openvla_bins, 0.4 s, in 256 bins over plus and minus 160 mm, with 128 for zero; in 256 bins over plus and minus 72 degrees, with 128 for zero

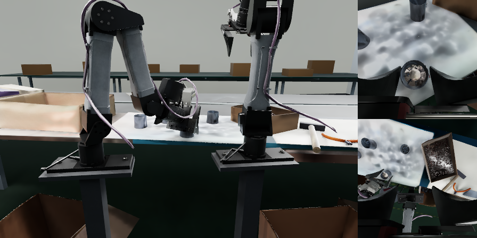R 233 -253 826, -6 72 69, 99 -4 13, 87. L 38 38 834, 51 16 85, 84 15 -53, 71. Camera 286, 0 -96 -27

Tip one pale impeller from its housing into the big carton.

128 128 128 128 128 128 255 128 128 128 128 128 128 148
